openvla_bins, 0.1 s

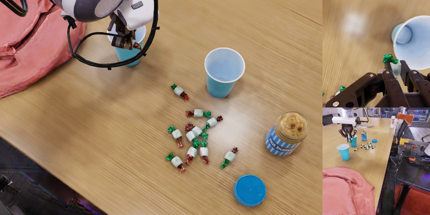R -74 -153 914, -1 39 92, 28 -88 38, 19. Camera 921, 0 -42 -91

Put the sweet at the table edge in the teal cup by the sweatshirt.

127 124 130 128 128 128 0
